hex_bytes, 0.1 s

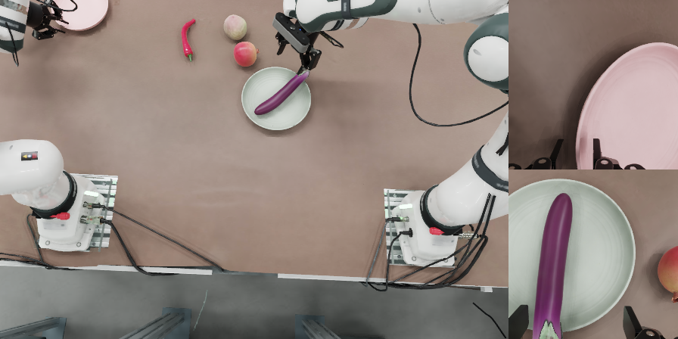R 113 960 607, -28 93 -23, -66 -1 75, 88. L -654 1034 799, 25 90 36, 49 -44 75, 30. Camera 1064, 0 96 27, 100 -1 0

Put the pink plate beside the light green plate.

8578D47FD7A67E48EC00F800800800800800800AA8
